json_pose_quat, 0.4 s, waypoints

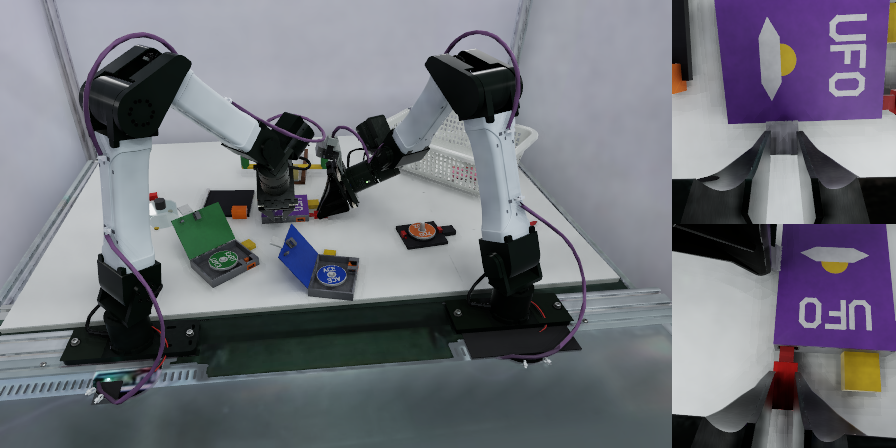R 338 -16 24, 2 91 -42, 100 -1 2, 16. L 321 76 33, 65 -1 -76, -1 -100 0, 22. Camera -575 52 607, 82 -9 -56, -11 -99 0
{"right": {"position": [0.338, -0.016, 0.024], "rotation": [0.370, -0.596, -0.597, -0.389], "gripper": 0.016}, "left": {"position": [0.321, 0.076, 0.033], "rotation": [0.003, 0.938, -0.005, 0.347], "gripper": 0.022}}

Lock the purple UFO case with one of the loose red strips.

{"right": {"position": [0.339, -0.005, 0.024], "rotation": [0.376, -0.588, -0.601, -0.390], "gripper": 0.000}, "left": {"position": [0.320, 0.068, 0.032], "rotation": [0.016, 0.939, -0.004, 0.342], "gripper": 0.000}}
